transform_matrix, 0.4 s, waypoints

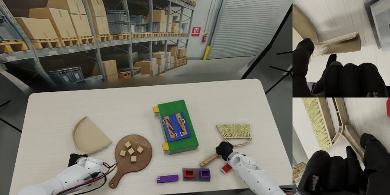R 429 -426 15, 11 -20 -97, -88 -47 0, 27, tips 12 -119 203, 15 -156 197, -3 -123 128, 10 -123 116, 29 -121 107. L 418 409 61, 55 -16 -82, -8 97 -24, 47, tips -16 117 224, -11 171 207, -14 122 126, 0 125 114, 14 123 106. Camera 61 51 1369, 49 -2 -87, -7 -100 -1
right matrix: 0.459 -0.882 0.105 0.429 -0.859 -0.471 -0.202 -0.426 0.228 0.002 -0.974 0.015; gripper: 0.027; thumb: 0.012 -0.119 0.203; index: 0.015 -0.156 0.197; middle: -0.003 -0.123 0.128; ring: 0.010 -0.123 0.116; little: 0.029 -0.121 0.107
left matrix: -0.833 -0.080 0.547 0.418 -0.197 0.967 -0.158 0.409 -0.516 -0.240 -0.822 0.061; gripper: 0.047; thumb: -0.016 0.117 0.224; index: -0.011 0.171 0.207; middle: -0.014 0.122 0.126; ring: 0.000 0.125 0.114; little: 0.014 0.123 0.106

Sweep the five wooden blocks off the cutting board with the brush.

right matrix: 0.460 -0.881 0.109 0.430 -0.858 -0.473 -0.198 -0.425 0.226 -0.002 -0.974 0.007; gripper: 0.026
left matrix: -0.833 -0.080 0.547 0.419 -0.196 0.968 -0.158 0.410 -0.517 -0.238 -0.822 0.044; gripper: 0.046; thumb: -0.016 0.116 0.224
